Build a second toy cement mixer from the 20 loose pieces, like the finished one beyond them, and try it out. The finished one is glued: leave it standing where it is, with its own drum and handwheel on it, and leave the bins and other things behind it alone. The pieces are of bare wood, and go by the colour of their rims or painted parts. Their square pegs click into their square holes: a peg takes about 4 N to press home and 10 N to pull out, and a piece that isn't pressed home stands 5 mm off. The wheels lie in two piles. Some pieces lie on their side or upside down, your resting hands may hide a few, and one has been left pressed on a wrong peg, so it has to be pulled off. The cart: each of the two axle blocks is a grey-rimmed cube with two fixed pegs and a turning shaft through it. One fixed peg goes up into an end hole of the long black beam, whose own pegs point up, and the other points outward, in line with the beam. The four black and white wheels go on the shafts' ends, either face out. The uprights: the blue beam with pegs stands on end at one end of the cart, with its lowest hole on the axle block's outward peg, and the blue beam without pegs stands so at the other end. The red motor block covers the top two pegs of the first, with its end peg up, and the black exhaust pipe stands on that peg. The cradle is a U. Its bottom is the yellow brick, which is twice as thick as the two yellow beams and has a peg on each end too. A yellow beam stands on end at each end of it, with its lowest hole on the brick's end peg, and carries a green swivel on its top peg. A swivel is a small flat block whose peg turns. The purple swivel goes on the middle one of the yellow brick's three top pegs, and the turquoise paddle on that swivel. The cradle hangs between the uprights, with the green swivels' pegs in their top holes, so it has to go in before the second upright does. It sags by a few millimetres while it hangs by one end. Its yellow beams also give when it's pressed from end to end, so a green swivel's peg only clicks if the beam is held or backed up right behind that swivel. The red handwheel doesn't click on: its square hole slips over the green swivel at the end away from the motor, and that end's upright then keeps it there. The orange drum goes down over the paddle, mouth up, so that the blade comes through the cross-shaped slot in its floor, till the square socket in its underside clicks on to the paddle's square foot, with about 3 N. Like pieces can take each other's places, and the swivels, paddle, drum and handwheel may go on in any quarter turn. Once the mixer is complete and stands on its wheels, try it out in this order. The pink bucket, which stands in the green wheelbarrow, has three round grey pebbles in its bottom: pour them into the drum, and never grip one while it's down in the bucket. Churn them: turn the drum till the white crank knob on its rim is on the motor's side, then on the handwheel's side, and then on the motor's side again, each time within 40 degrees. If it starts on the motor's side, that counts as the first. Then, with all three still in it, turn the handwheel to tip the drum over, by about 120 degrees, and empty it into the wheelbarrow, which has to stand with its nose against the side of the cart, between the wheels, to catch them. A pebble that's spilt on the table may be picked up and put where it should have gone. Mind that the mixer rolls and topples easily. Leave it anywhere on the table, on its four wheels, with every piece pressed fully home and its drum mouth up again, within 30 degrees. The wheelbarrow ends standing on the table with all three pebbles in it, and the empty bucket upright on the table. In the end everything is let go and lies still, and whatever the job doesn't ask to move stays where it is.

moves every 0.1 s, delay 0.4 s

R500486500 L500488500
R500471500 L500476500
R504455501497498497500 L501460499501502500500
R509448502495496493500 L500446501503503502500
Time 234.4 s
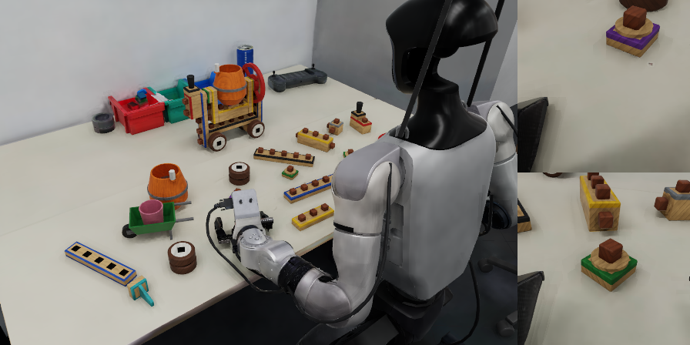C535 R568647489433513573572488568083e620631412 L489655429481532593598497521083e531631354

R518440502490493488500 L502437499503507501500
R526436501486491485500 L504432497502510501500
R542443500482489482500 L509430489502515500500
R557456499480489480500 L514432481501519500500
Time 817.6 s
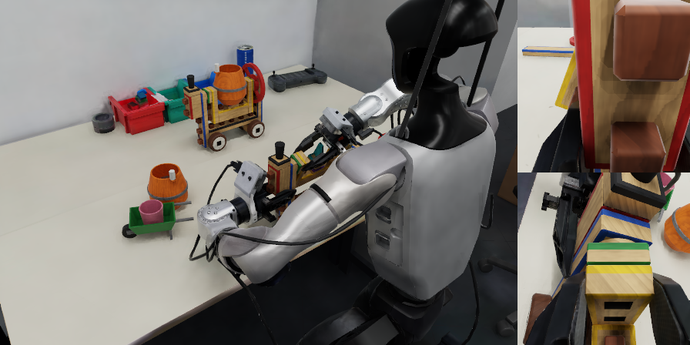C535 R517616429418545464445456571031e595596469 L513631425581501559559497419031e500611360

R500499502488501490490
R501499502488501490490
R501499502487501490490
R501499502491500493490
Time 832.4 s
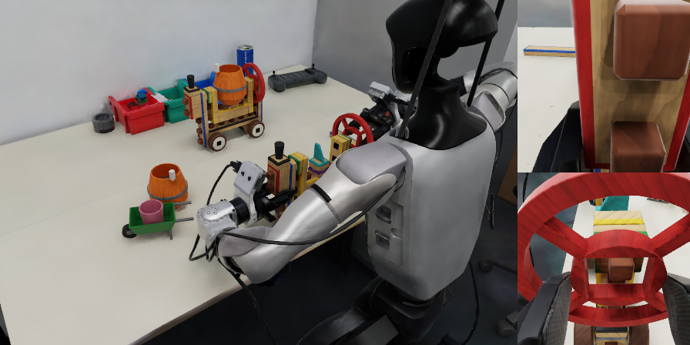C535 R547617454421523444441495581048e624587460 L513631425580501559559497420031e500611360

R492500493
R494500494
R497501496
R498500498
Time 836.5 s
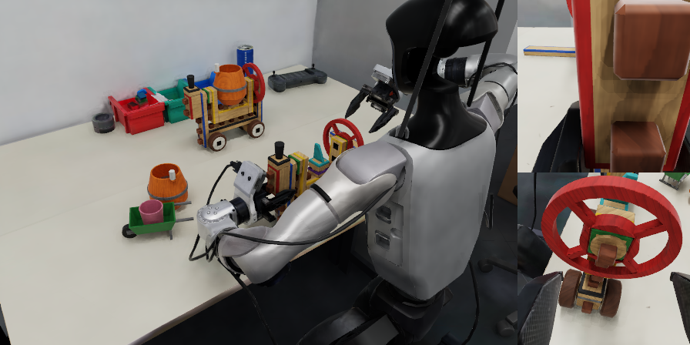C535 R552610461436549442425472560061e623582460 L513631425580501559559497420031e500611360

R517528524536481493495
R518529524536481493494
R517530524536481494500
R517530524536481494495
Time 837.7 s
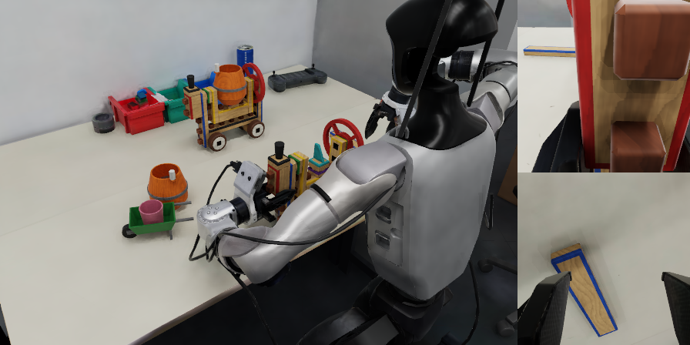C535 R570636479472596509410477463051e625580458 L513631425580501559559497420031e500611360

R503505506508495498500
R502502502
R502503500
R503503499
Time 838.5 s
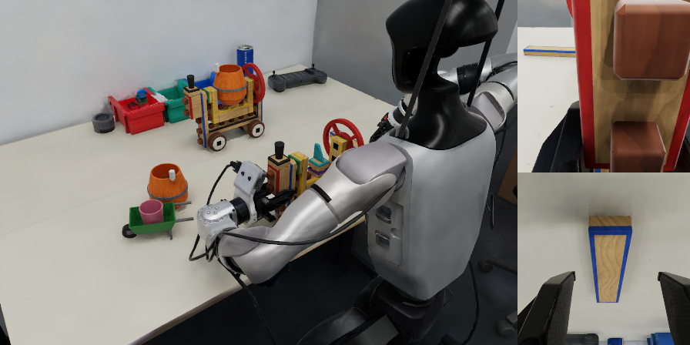C535 R574644486472588538419500441047e627580455 L513631425580501559559497420031e500611360

R503503500
R503503499
R503503499
R502503499
R502503500
R502503500
R502502500
R502503499
R502503499
R502502499
R502502499
R502502499
R502502499
R502503499
R502502500
R502502500
R502502500
R501502499
R499509505
R496516510501501500500
R495521514
R496522515502501501500
R497519513
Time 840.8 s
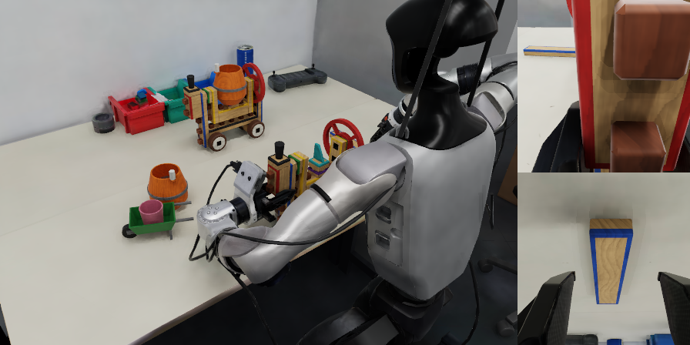C535 R574645486472588538420500440047e627581456 L513631425580501559559497420031e500611360

R498517511
R498515509
R499515507
R500510505
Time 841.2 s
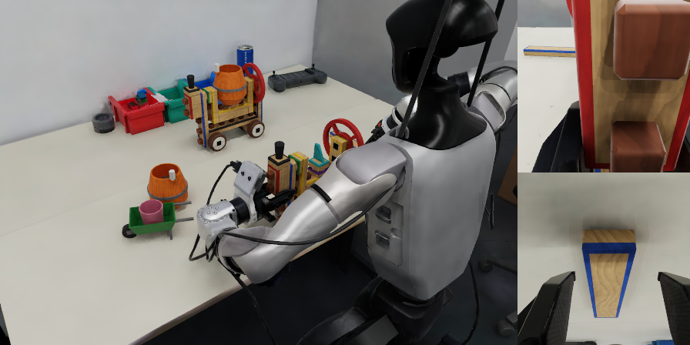C535 R572652490471588539419499441047e625586459 L513631425580501559559497420031e500611360

R501505502
R501502501
hold
hold
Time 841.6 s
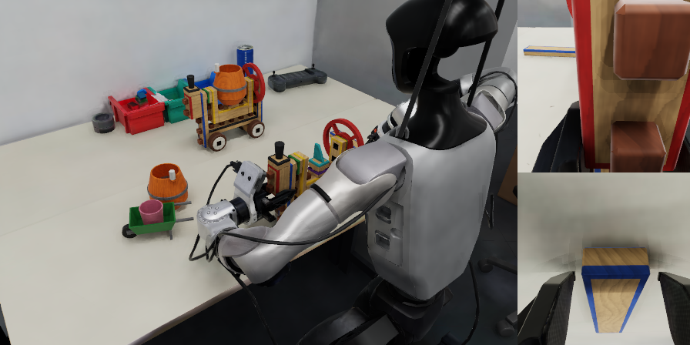C535 R571657492471587539419500441047e623590460 L513631425580501559559497420031e500611360

R500501499500500500460
R500501499500500500460
R500501499500500500466
R500501500501500499470
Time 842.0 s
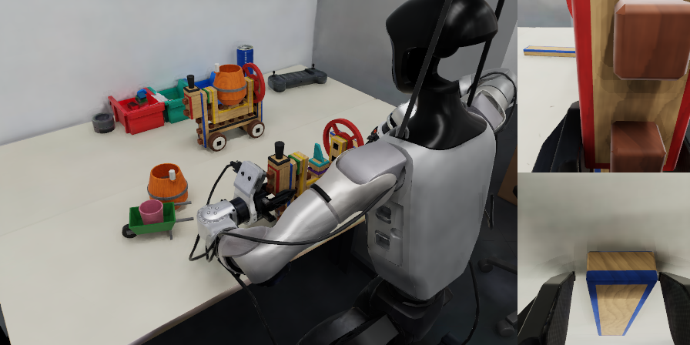C535 R571657493471587540419500442047e623590461 L513631425580501559559497420031e500611360

R500501500501500499470
R500501500500499500470
hold
hold
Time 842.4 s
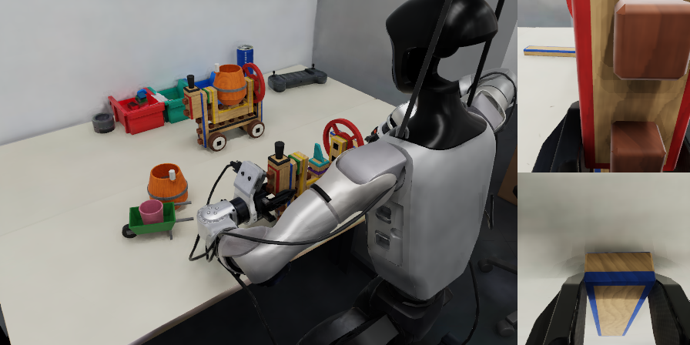C535 R571657493471587540419500442031e623590461 L513631425580501559559497420031e500611360

hold
hold
R500487498499501499490
R500473497498502500490
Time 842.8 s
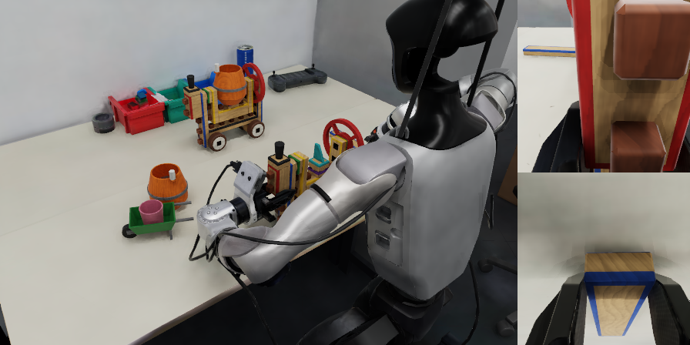C535 R571657493471587540419500441031e623590461 L513631425580501559559497420031e500611360

R496465490489508502490
R491465483481514504490
R487467475472519505490
R489467473469523506490
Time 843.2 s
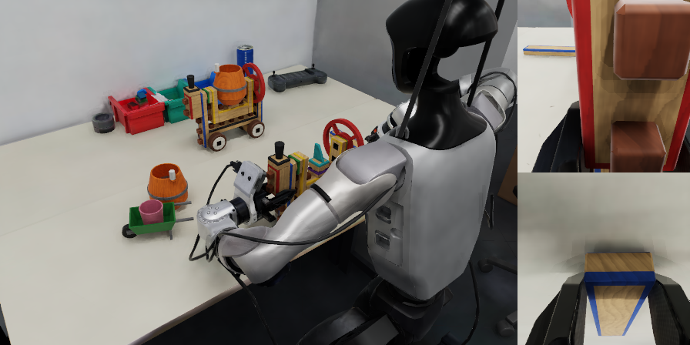C535 R572654493472588539419500441031e623589461 L513631425580501559559497420031e500611360

R487466471467524507490
R486465469466524507490
R485463470466523507490
R485463471466524507490
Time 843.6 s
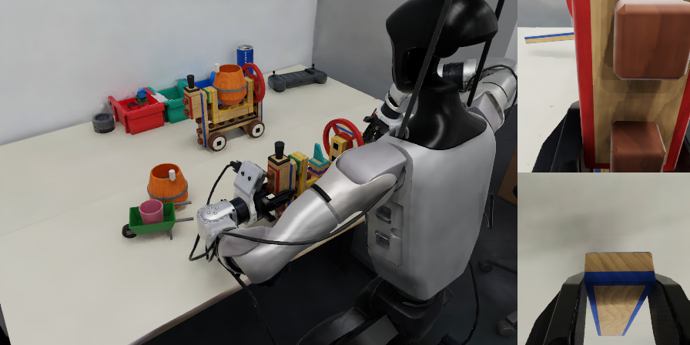C535 R568641487475594521410485460031e622584461 L513631425580501559559497420031e500611360

R484462471466524507490
R484462470466524507490
R484463470466524507490
R485465471467523507490
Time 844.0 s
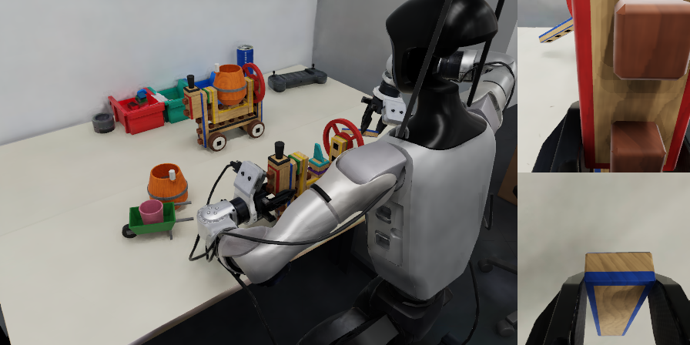C535 R564631479472596496405471491031e621582461 L513631425580501559559497420031e500611360

R485474471467523507490
R486483471467523507490
R486496472467523507490
R485504473468522507490
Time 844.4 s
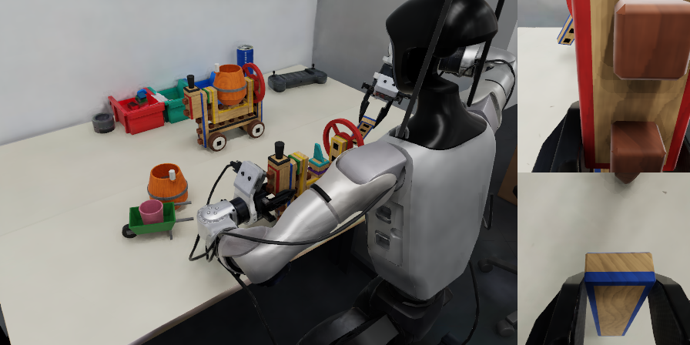C535 R559619472461587471410469531031e621581461 L513631425580501559559497420031e500611360

R486508476473518506490
R487506479478515505490
R486503483487508503490
R484500485493504502490
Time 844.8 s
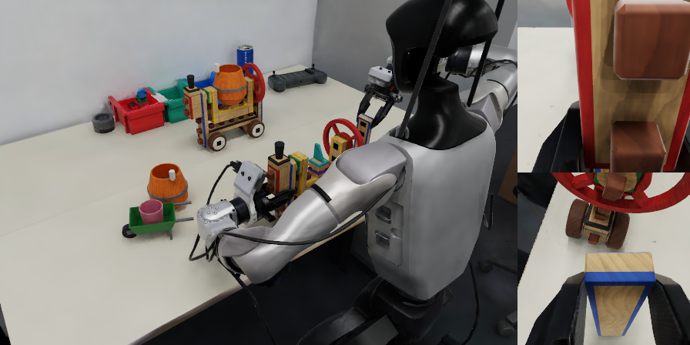C535 R555615464445570454425482563031e623580459 L513631425580501559559497420031e500611360

R488498490497501501490
R494497494
R498497498
R498496498
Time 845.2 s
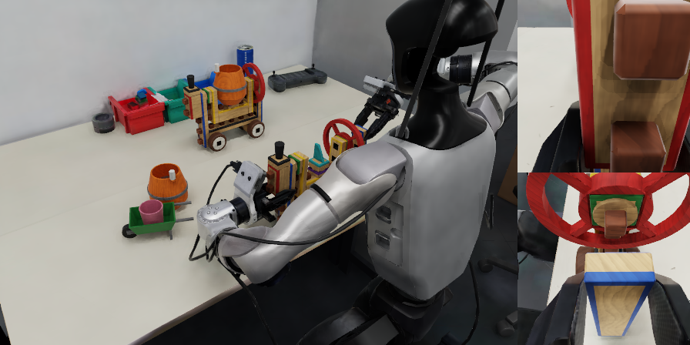C535 R551618458434556450437495577031e624581458 L513631425580501559559497420031e500611360

R498496498
R498496498
R498496499
R498496499
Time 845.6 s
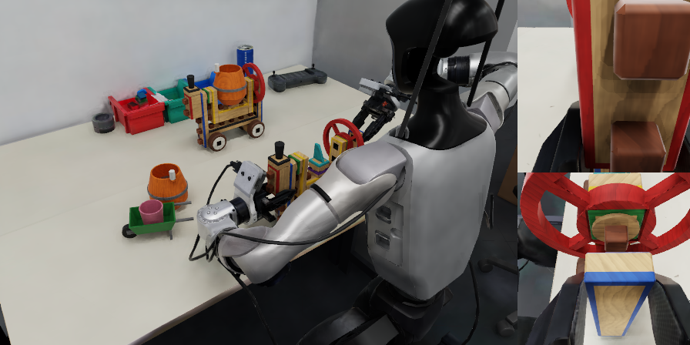C535 R549619457434556450438497578031e624581459 L513631425580501559559497420031e500611360

R498497499
R498497498
R498497498
R498497499
R498497499
R498497499
R499497499
R499497499
R499498499
R499498499
R499498499
R499498499
R499498499
R499498499
R499498500
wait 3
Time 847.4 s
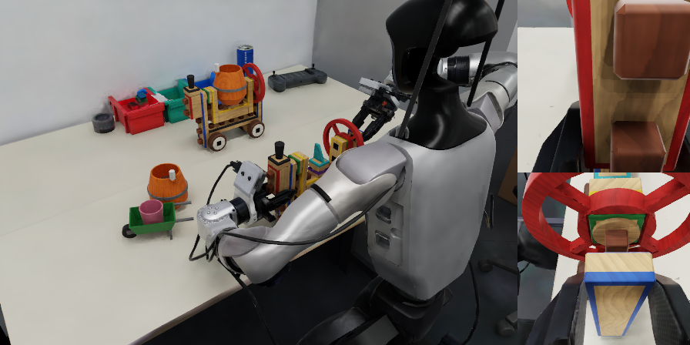C535 R549618457434555449438497578031e624581459 L513631425580501559559497420031e500611360

hold
R498502498498501503490
R496504497496502505490
R496504497496502505490
R498504498497502503490
R499503499
R499503499
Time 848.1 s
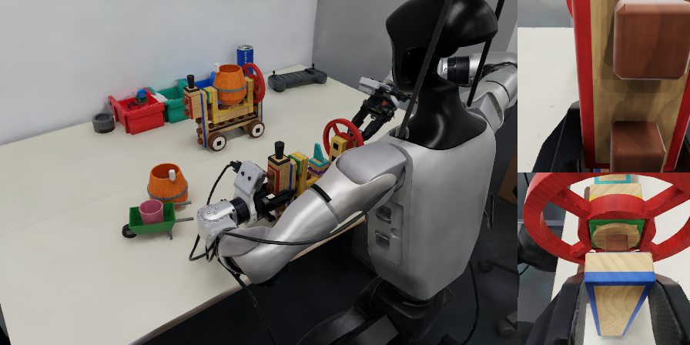C535 R548618456432552449438496578031e624581459 L513631425580501559559497420031e500611360

R497502498500501498490
R496502497501500498490
R496502496502500496490
R496502495502500496490
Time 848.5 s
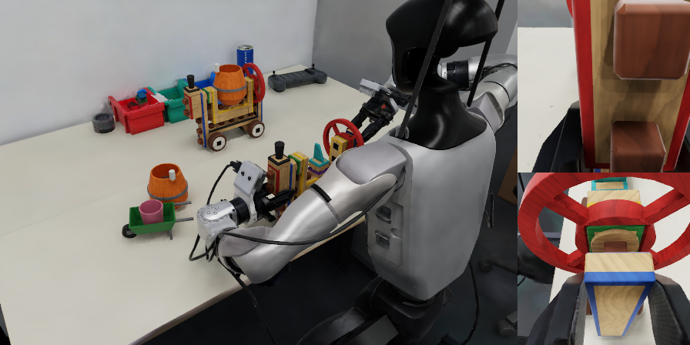C535 R547618456429549449439496579031e624582459 L513631425580501559559497420031e500611360

R497501496502500497490
R498501496
R498500496
R498500496
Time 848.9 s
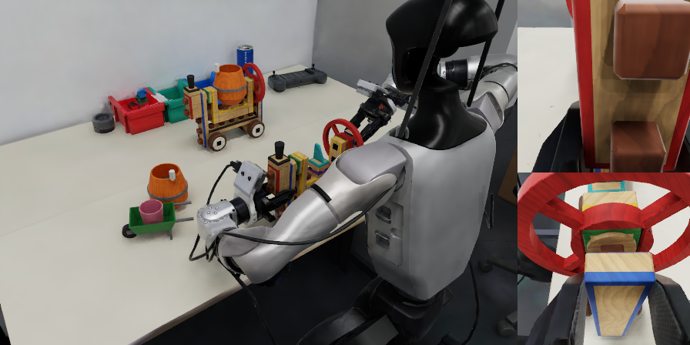C535 R546619455431553451440497580031e623582460 L513631425580501559559497420031e500611360

R498500496
R498500496
R498499496
R498499496
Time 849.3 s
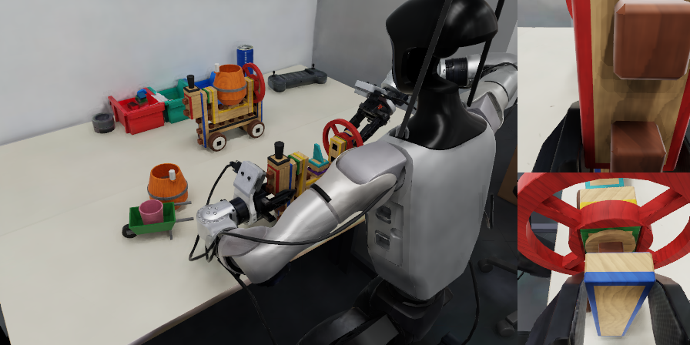C535 R546619455431554452441497581031e623582460 L513631425580501559559497420031e500611360

R502499498499498504490
R506498501498498506490
R504498499498498506490
R500499498
R499501497
R499501496
R500502497
R500503498
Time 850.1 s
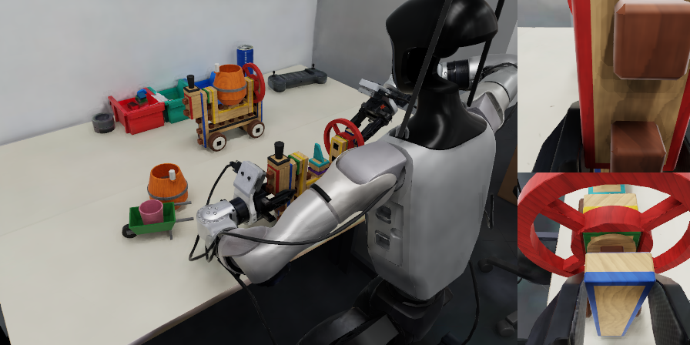C535 R547618455429549450440495580031e624582459 L513631425580501559559497420031e500611360

R499502499
R499501500
R499500499
R500499498
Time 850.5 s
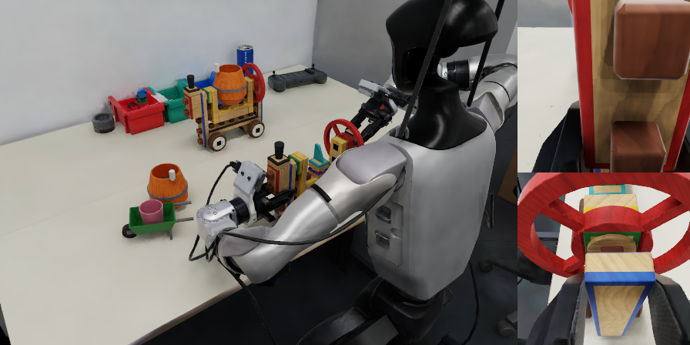C535 R547618455429549450440495580031e624582459 L513631425580501559559497420031e500611360

R499500496501499498490
R498501495502499497490
R498501495
R498501495
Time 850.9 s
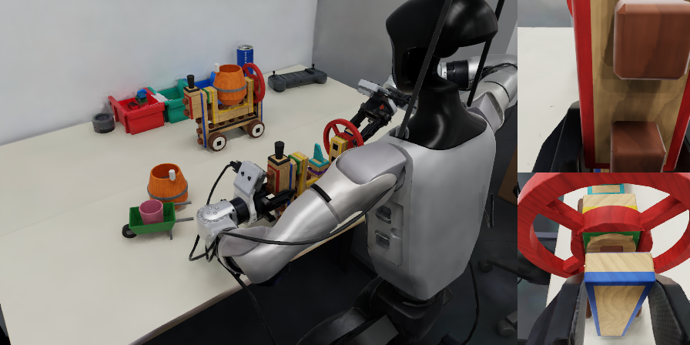C535 R546618455429549450440495580031e623582459 L513631425580501559559497420031e500611360

R498500496
R498500496
R498500495
R498499495
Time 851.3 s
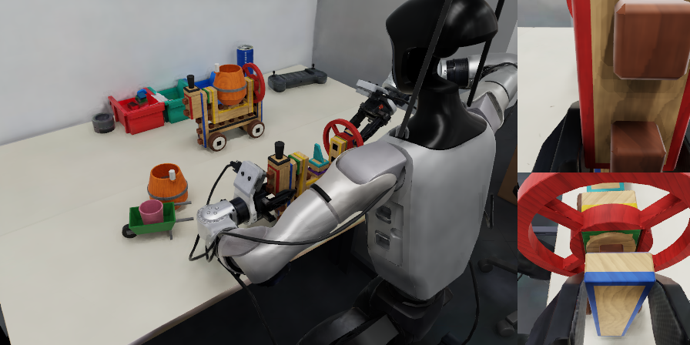C535 R546619455430553451441496581031e623582459 L513631425580501559559497420031e500611360

R498499495
R498500495
R502500498499498503490
R506500500498498505490
R504500499499498504490
R501501498
R499503497
R499503496
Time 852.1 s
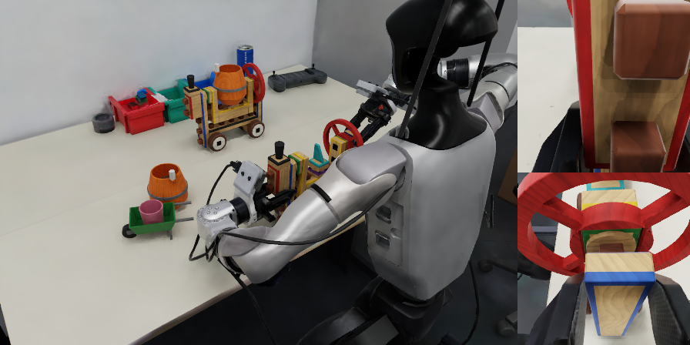C535 R547619455430552451441495580031e623582459 L513631425580501559559497420031e500611360

R500503496
R499503498
R499502499
R499501500
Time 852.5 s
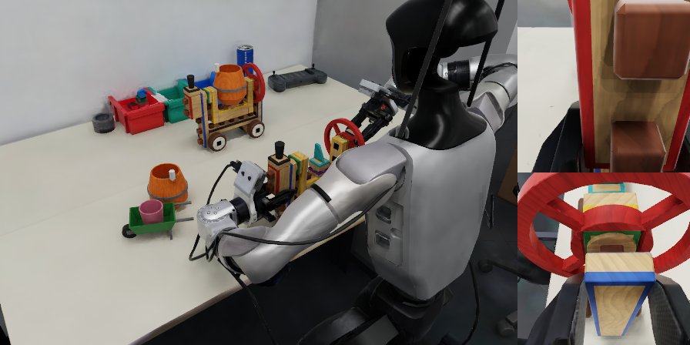C535 R547618455429549450440494580031e624582459 L513631425580501559559497420031e500611360

R499500498
R500499497
R501500496
R502501495
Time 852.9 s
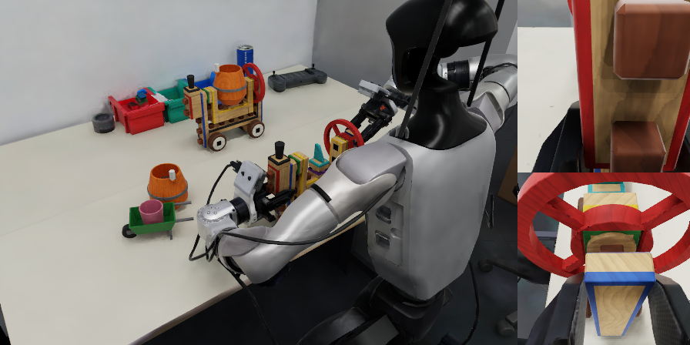C535 R547619455429550451440494580031e624582459 L513631425580501559559497420031e500611360

R499501495501499499490
R497501495501499498490
R497501496
R498501496
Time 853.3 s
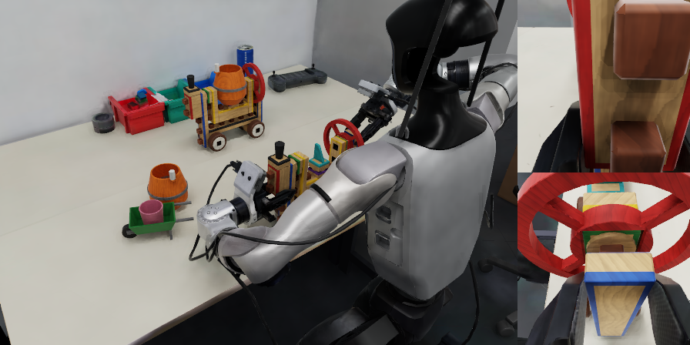C535 R547618455429550451440494580031e624582459 L513631425580501559559497420031e500611360

R498500496
R498500496
R498500496
R498500496
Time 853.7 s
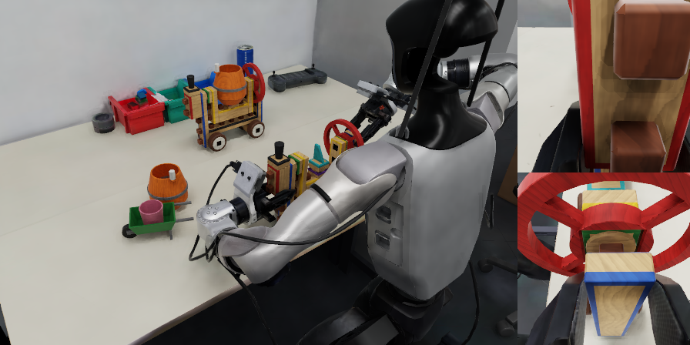C535 R547619455430552452441495580031e624582459 L513631425580501559559497420031e500611360

R498500496
R498500496
R502500498500498503490
R506500501499498504490
R504500499499498504490
R501501499
R500503497
R499504497
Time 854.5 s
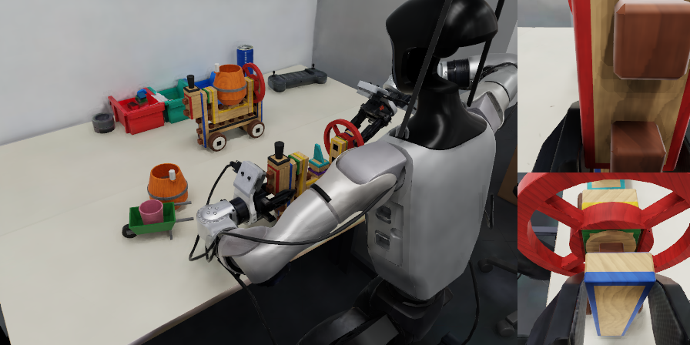C535 R547619455429550451440494580031e624582459 L513631425580501559559497420031e500611360

R499504497
R499503498
R499501499
hold
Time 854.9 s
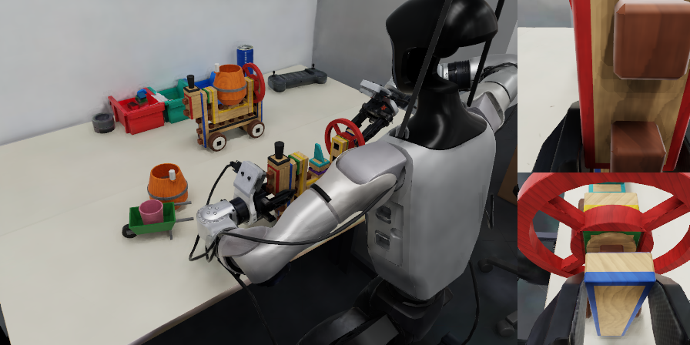C535 R547618455428549450440493580031e624582459 L513631425580501559559497420031e500611360

R500499498
R501499497
R502499496
R502500495
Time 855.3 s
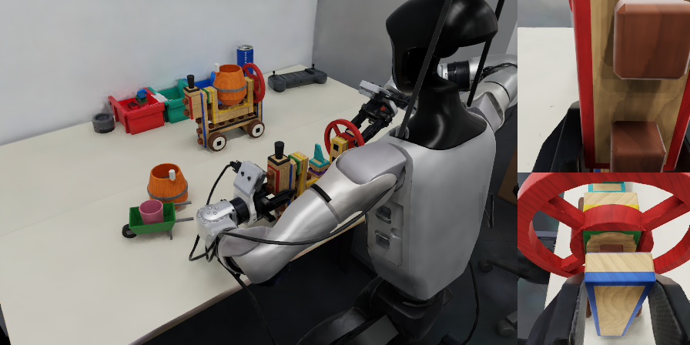C535 R547619455429549450440493580031e624582459 L513631425580501559559497420031e500611360

R501502496
R500503497
R498502498501500498490
R496501498502500497490
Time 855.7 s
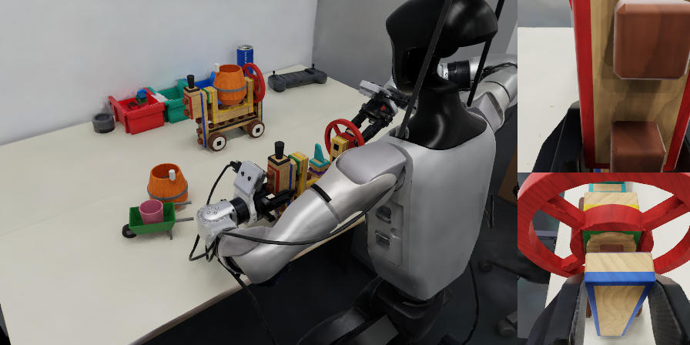C535 R547618455429550450440493580031e624582459 L513631425580501559559497420031e500611360

R497501497
R498501496
R499500495
R498500496
